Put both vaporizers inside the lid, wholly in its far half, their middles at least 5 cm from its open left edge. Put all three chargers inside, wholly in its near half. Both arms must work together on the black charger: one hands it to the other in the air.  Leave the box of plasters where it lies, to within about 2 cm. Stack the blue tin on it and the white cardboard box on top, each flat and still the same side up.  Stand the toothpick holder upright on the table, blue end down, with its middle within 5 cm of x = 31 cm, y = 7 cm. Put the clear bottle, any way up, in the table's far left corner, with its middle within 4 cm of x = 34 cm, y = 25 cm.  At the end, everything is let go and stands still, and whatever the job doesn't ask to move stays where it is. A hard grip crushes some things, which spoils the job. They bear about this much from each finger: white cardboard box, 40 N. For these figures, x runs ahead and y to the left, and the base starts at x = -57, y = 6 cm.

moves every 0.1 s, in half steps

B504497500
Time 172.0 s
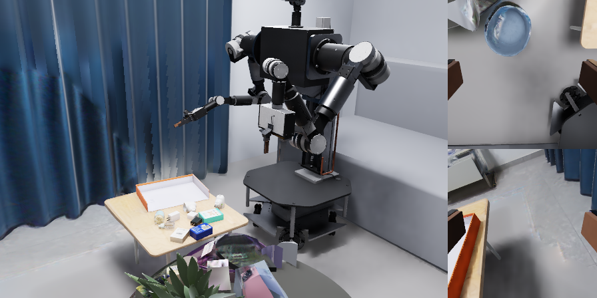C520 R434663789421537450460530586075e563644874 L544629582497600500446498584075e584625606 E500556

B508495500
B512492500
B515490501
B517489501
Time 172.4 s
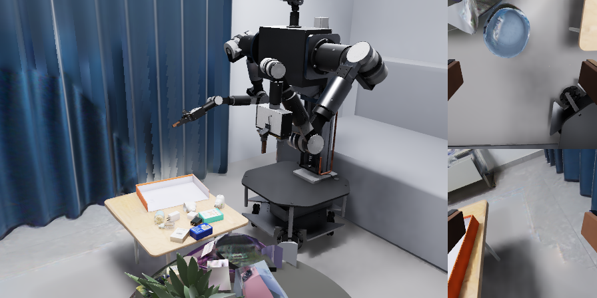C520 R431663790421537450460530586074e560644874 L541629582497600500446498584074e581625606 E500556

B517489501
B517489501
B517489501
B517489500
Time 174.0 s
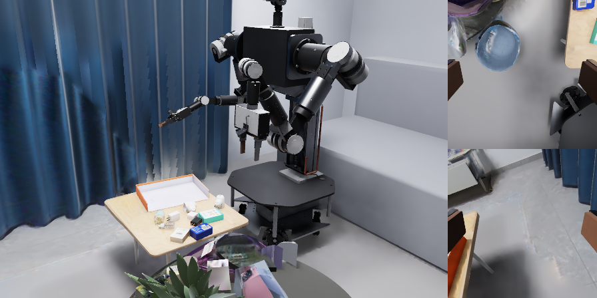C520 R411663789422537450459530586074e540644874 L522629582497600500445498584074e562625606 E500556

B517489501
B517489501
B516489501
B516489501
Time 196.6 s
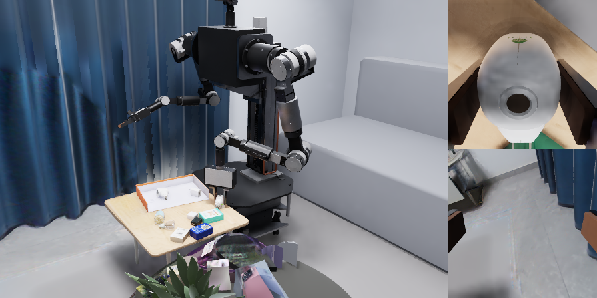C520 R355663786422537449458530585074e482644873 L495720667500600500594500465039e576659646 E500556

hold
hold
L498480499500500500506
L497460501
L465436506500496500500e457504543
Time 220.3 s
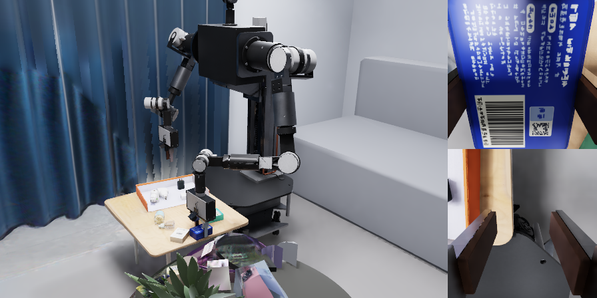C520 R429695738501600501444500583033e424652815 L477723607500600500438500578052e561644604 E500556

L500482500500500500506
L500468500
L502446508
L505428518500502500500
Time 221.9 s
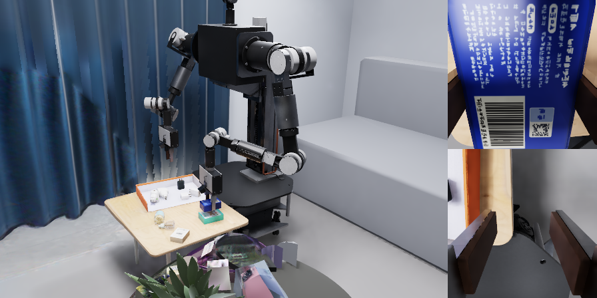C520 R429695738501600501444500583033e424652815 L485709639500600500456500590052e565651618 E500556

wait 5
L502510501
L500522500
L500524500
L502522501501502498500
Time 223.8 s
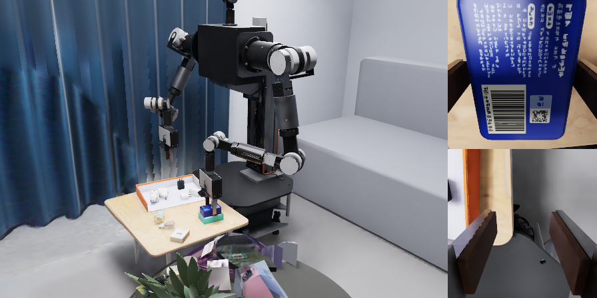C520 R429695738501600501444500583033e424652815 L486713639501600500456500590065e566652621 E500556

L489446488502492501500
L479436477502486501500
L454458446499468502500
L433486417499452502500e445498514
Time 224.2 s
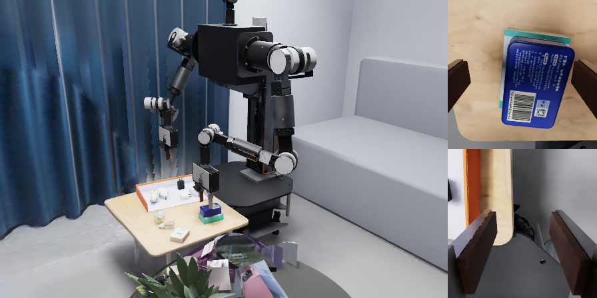C520 R429695738501600501444500583033e424652815 L479703630500600500441500580065e559651620 E500556

L423496403500446500500e433494513
L418496400500442500500
L421494402499444502507
L424496406499446502507
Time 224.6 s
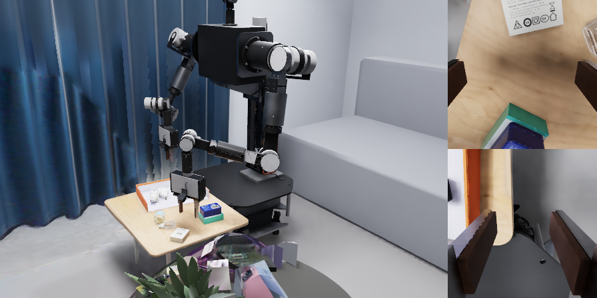C520 R429695738501600501444500583033e424652815 L462704609500600500412500548071e544649621 E500556

L445496432500462500500
L466494461500478500500
L483498482500488500500
L496498495
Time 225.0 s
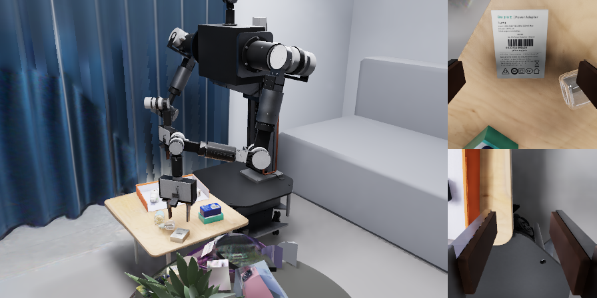C520 R429695738501600501444500583033e424652815 L456703601500600500406500534071e536646620 E500556

hold
hold
L499518497
L499538497
L503560499
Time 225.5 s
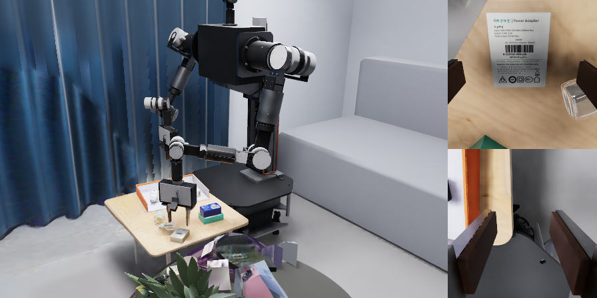C520 R429695738501600501444500583033e424652815 L455709601499600500406499534071e536646620 E500556

L503574499
L504562501
L503548502
L502526501
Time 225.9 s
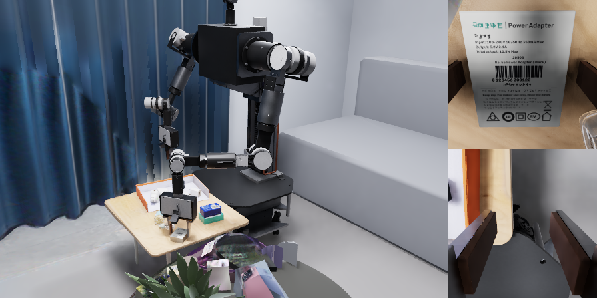C520 R429695738501600501444500583033e424652815 L455721601500600500406500534072e537647622 E500556

L502512501
L500504500500498500495
L500500500500498500495
L502498501500500500492
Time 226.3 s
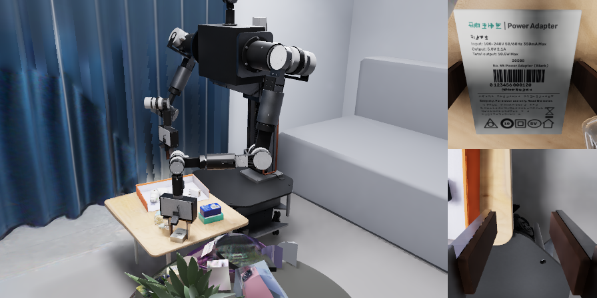C520 R429695738501600501444500583033e424652815 L455722601500600500406500533066e537647622 E500556

L503500499500500500492
L501500498500500500492
L500498500500500500492
L500498500500500500492
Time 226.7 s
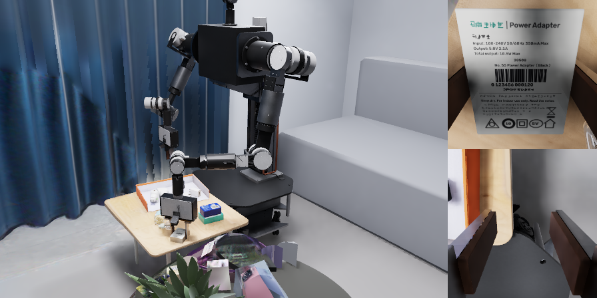C520 R429695738501600501444500583033e424652815 L456723601500600500406500533054e537647622 E500556

L500498500500500500492
L500498500500500500492
L500500500500500500495
L502480501500502500495
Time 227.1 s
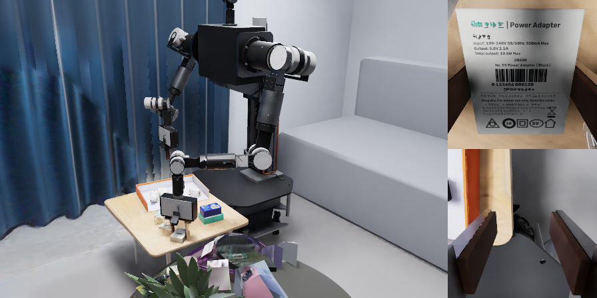C520 R429695738501600501444500583033e424652815 L456722601500600500406500534054e538647622 E500556

L501458503500502500506
L517428525500514500500
L536402548500528500500
L560424576502544501500
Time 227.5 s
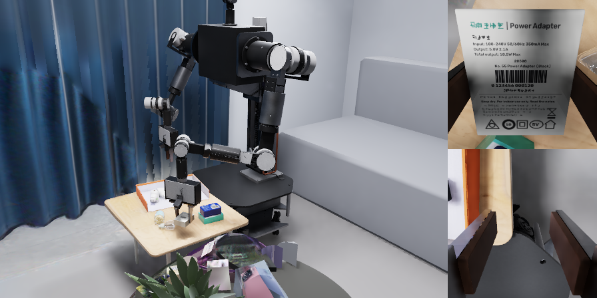C520 R429695738501600501445500583033e424652815 L462706609500600500413500549054e543648622 E500556

L575450597502556501500
L583478606500558500500
L582498607500558500500e577518522
L573502592500552500500e563514520
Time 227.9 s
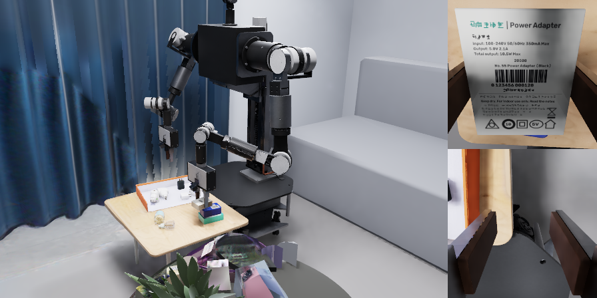C520 R429695738501600501445500583033e424652815 L479701631499600500442499581054e557652624 E500556

L561502579500544500500
L537500546500524500500
L515500517500510500500
L504500505
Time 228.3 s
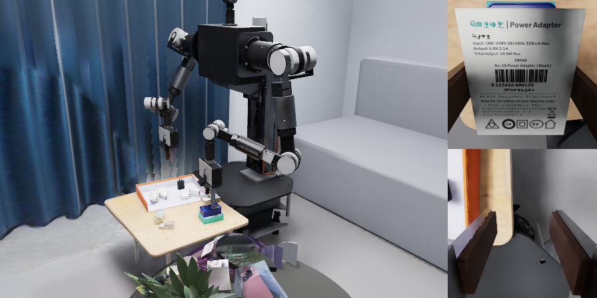C520 R429695738501600501444500583033e424652815 L485701639499600500456500590054e564653625 E500556

hold
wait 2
L503510499
L503522499501498498500
L503524499
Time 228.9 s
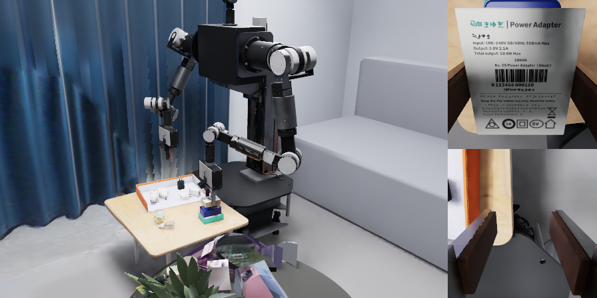C520 R429695738501600501444500583033e424652815 L485704639500600501455499590054e565653625 E500556

L500522500
L500514500
L500506500
L500502500500500500514
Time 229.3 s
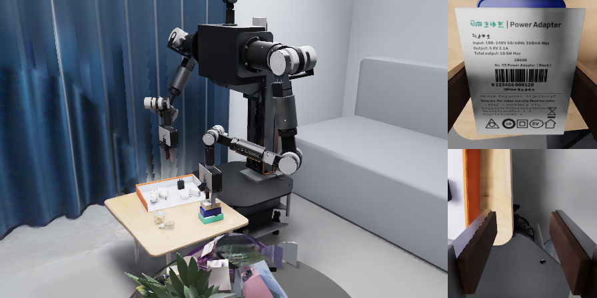C520 R429695738501600501444500583033e424652815 L485707639500600501455499589058e565653626 E500556

L500500500500500500514
L500498500500500500505
hold
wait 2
L500482500
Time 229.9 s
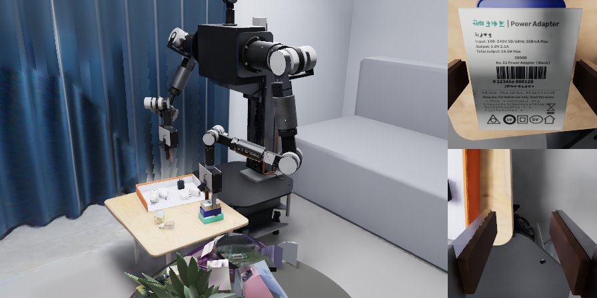C520 R429695738501600501444500583033e424652815 L485706639500600501455499589067e565653625 E500556

L500468500
L479462491499506502500
L460460481499514502500
L428476467500524500500
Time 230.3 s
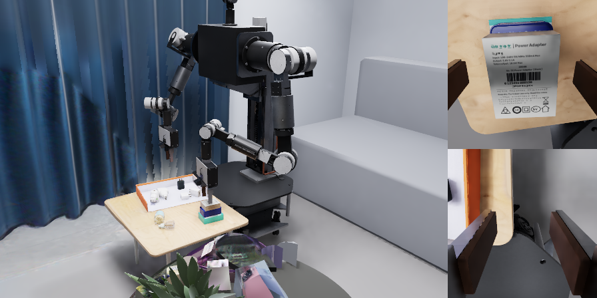C520 R429695738501600501444500583033e424652815 L480700636500600501463500593067e557651622 E500556

L403494454500532500500
L390496448499534502500
L389496447499534502500
L395498449497532501495
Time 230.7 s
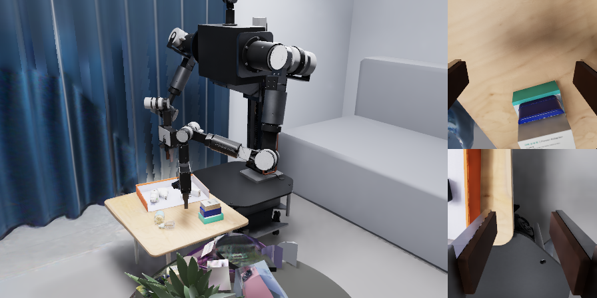C520 R429695738501600501444500583033e423652815 L457700626500600500489500599066e539644612 E500556

L402498452497532501495
L431510466500522500500
L460522481500512500500e468486505
L481514492e486496510
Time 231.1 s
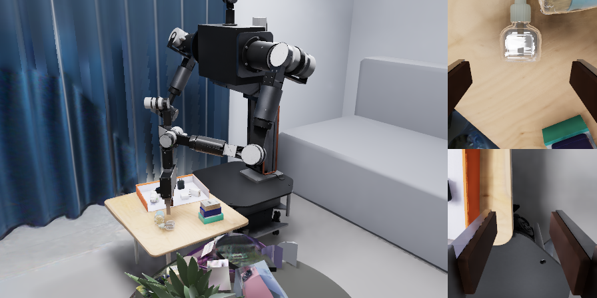C520 R429695738501600501444500583033e424652815 L444703620500600500504500600063e527638610 E500556

L496502499
hold
hold
L501518498500498500500
L501538498
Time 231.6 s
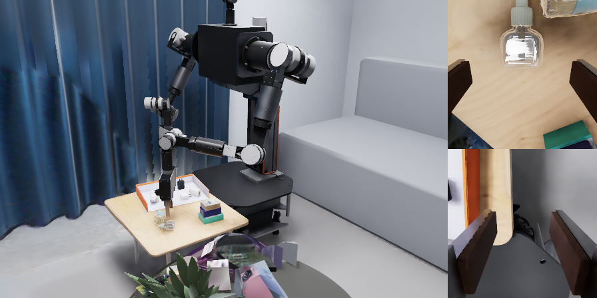C520 R429695738501600501444500583033e424652815 L443706620500600500503500600063e527638611 E500556

L503560499
L502574501
L502560501
L502548501
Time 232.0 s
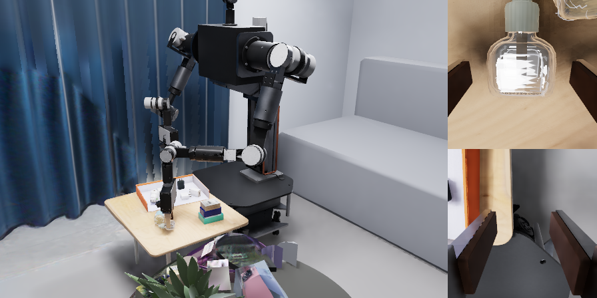C520 R429695738501600501444500583033e424652815 L443720620500600500503500600063e527640613 E500556

L502528501
L502512501
L500504500500498500460
L500500500500498500460
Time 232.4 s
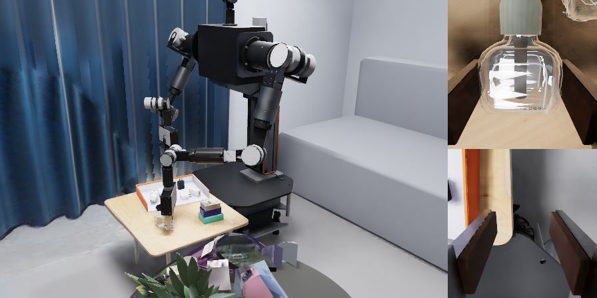C520 R429695738501600501444500583033e424652815 L444723620500600500503500600043e527640614 E500556

L500498500500500500460
L502498501500500500460
L502500501500500500460
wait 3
L499480497500500500506
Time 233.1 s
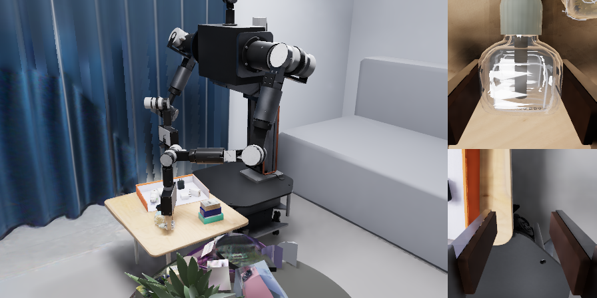C520 R429695738501600501444500583033e424652815 L444722620500600500503500600043e527640613 E500556

L499462497
L495466468500514500500
L492476440500528500500
L488486403500542500500
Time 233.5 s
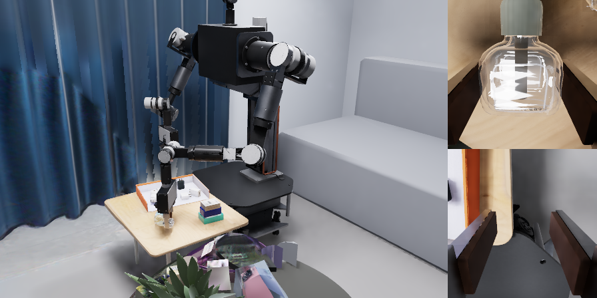C520 R429695738501600501444500583033e424652815 L443716610500600500519500598043e526636607 E500556

L486496376500554500500
L489496382500548500500
L489494401500540500500
L493496442499524502500
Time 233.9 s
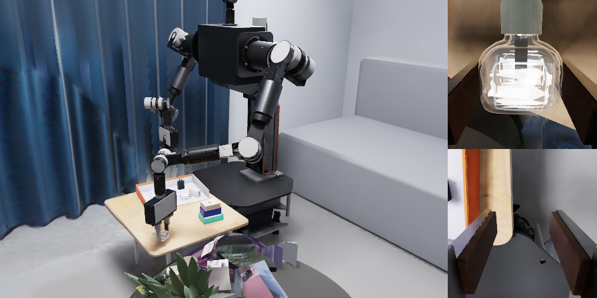C520 R429695738501600501444500583033e424652815 L440716589500600501550499586043e523626596 E500556

L497496476499508502500
L500498493
hold
hold
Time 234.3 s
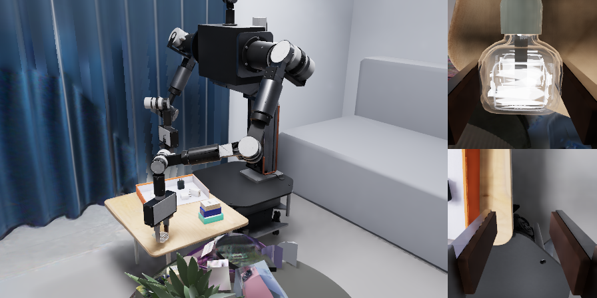C520 R429695738501600501444500583033e424652815 L440716587500600500552500585043e523625595 E500556

hold
L500510500
L500522500498502499500
L502524501
L501522503
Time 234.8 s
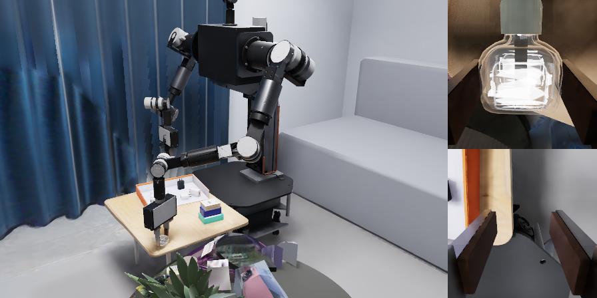C520 R429695738501600501444500583033e424652815 L440720587500600500553500585043e522626596 E500556

L500514500
L500506500
L500500500500500500514
L500498500500500500513
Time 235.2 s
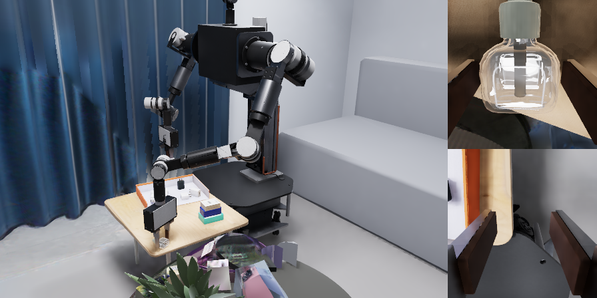C520 R429695738501600501444500583033e424652815 L440722587500600500553500585054e521626597 E500556

hold
hold
hold
hold
L499480502
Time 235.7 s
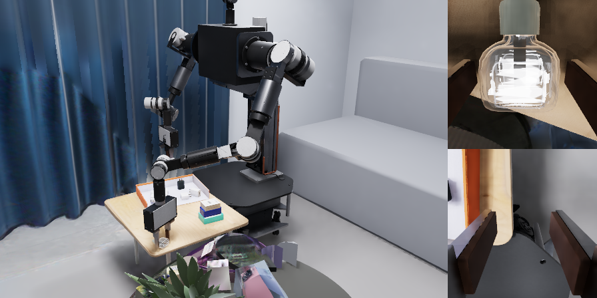C520 R429695738501600501444500583033e424652815 L440721587500600500553500585056e522626596 E500556

L499460504
L492430531506520509500
L484408557512540515500
L480434592522562522500
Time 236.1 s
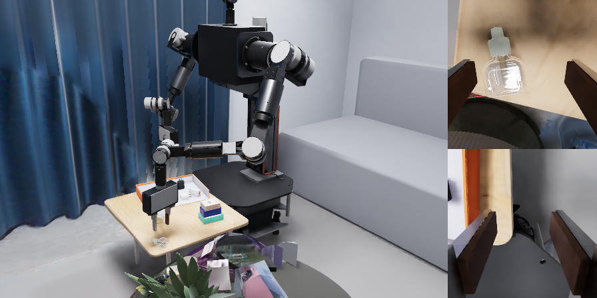C520 R429695738501600501444500583033e424652815 L438706597493599508571499571056e526625592 E500556

L471462620529580524500
L473484624533582519504
L473494617534578513500
L479496585526554508500
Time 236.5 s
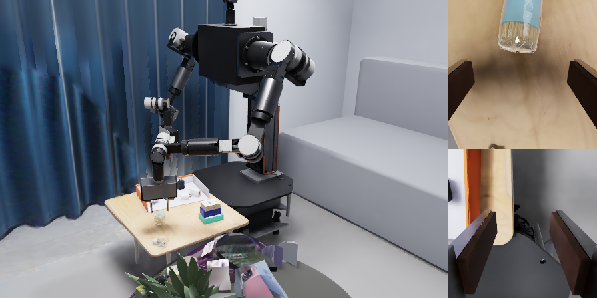C520 R429695738501600501444500583033e423652815 L433703622493593537598499519060e522623594 E500556

L486496553517532504500e458494530
L493498524507516500500
L496498507
hold
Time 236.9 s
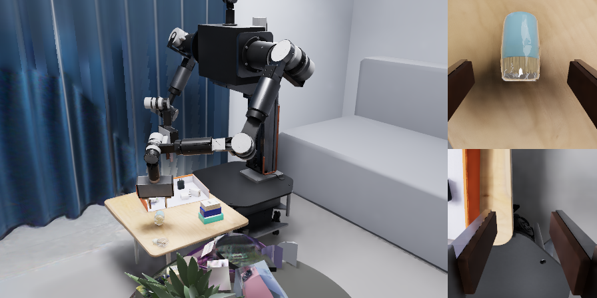C520 R429695738501600501444500583033e424652815 L431703627497591542600499509060e517623597 E500556

hold
hold
L499516509
L495536518501502503500
L497556529
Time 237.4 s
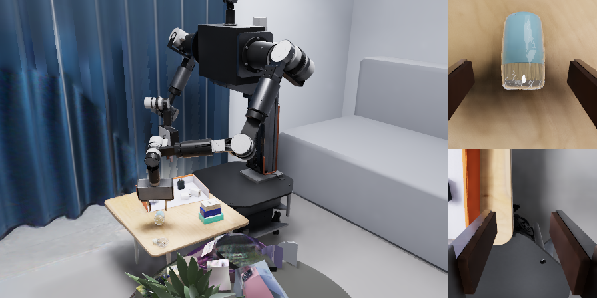C520 R429695738501600501444500583033e424652815 L430709629496591542600501508060e516624600 E500556

L499570533
L499560531
L501544524
L500526514
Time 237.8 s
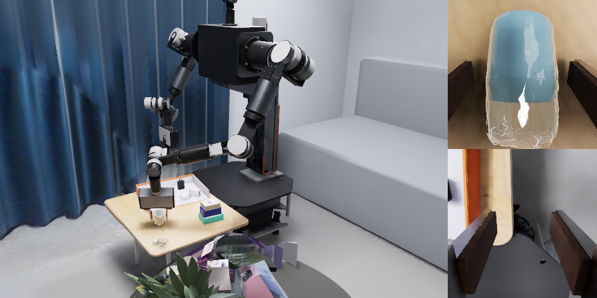C520 R429695738501600501444500583033e424652815 L430720635496591542600501508060e514627606 E500556

L500512507
L501504503500500500460
L502500501500500500460
L500500500501500498460
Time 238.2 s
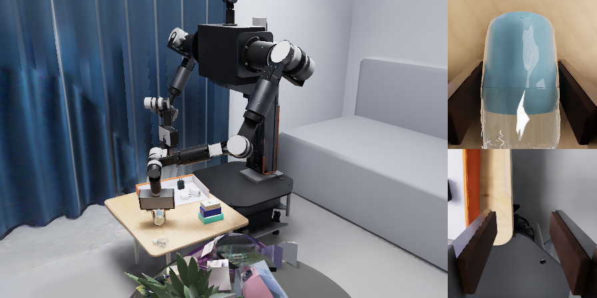C520 R429695738501600501444500583033e424652815 L430721635496590542600500508040e513628607 E500556

L500498500501500498460
L500498500500500500460
hold
hold
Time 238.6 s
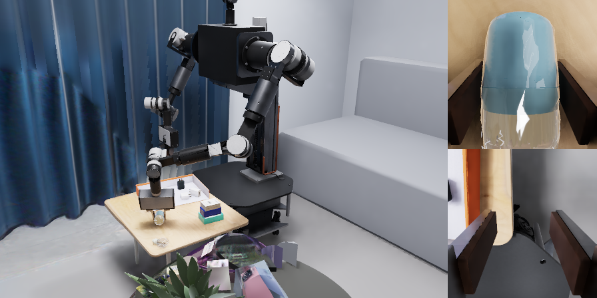C520 R429695738501600501444500583033e424652815 L430721635497590543600500508040e513627607 E500556

hold
L500482500498500499506
L500468500
L495466497484508502500
L492468494469516499500
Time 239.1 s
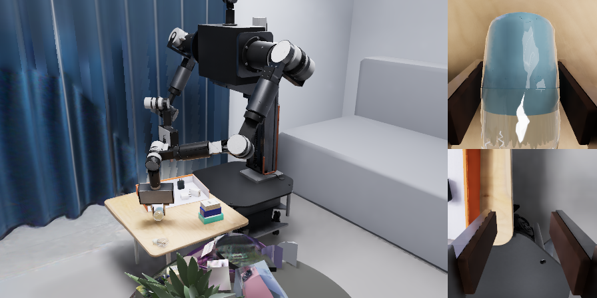C520 R429695738501600501444500583033e424652815 L430716635499594534600500504041e513627606 E500556

L487482494448528502500
L481494492432536505500e472514560
L478496493426540510500e483532575
L477498502430540515500
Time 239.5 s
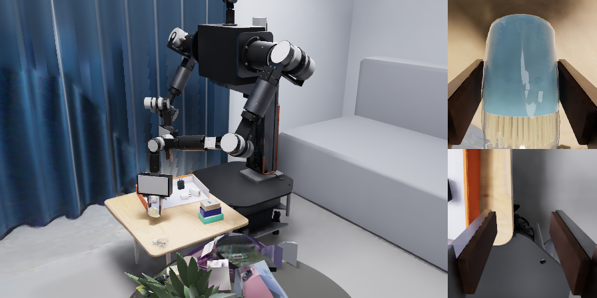C520 R429695738501600501444500583033e424652815 L426714632496598483597500476041e509630617 E500556

L479498498428540522500
L479498496429538527500e563584604
L483502503434538531500e585584600
L487502506436540535500
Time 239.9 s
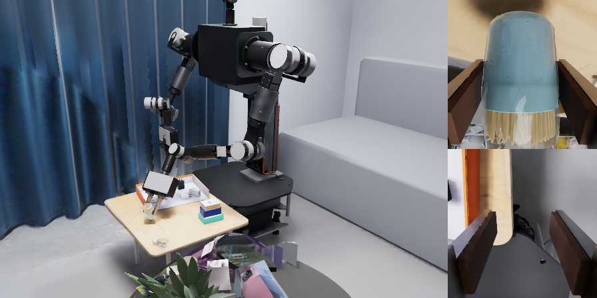C520 R429695738501600501445500583033e424652815 L419713630463571441585501448041e519643634 E500556

L492502502447532532500
L493504500460526528500e555530529
L496502499477514516500e537518524
L503504499492504504500
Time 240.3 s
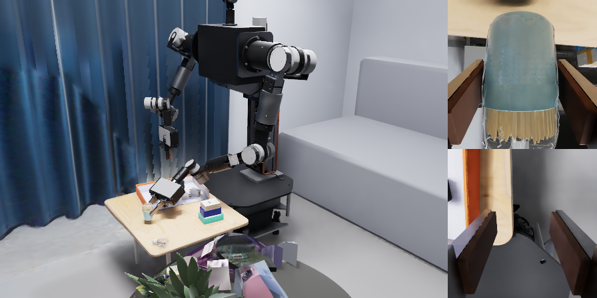C520 R429695738501600501444500583033e424652815 L418713630443547433576500435041e530649641 E500556

hold
hold
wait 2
L498512499
L495524497
